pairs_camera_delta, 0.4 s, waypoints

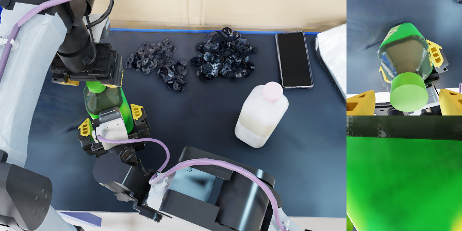R -137 2 800, -29 -81 51, 95 -31 5, 93. L -147 -66 671, 5 36 93, 100 5 -7, 58. Camera 815, -4 -37 -93

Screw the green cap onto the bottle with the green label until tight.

R: position x=+16 y=+35 z=-26 rotation rx=+0.2 ry=-0.2 rz=+0.3 grip=+1 | L: position x=-3 y=-3 z=-37 rotation rx=+9.2 ry=+1.7 rz=-0.6 grip=-1
